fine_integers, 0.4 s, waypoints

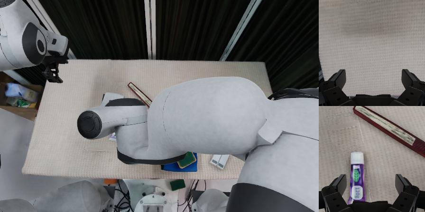R 341 143 123, 38 -5 -92, -16 -99 -1, 75. L 493 397 206, 1 2 -100, -100 1 -1, 85. Camera 106 -10 857, 36 1 -93, 5 -100 1
34062,14306,12259,30491,-2525,6044,7477,49282,39699,20589,-21914,22161,155,8488

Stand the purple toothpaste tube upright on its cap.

35219,18143,7200,30224,-2500,6729,7476,48931,39593,20896,-21969,22111,2,8500
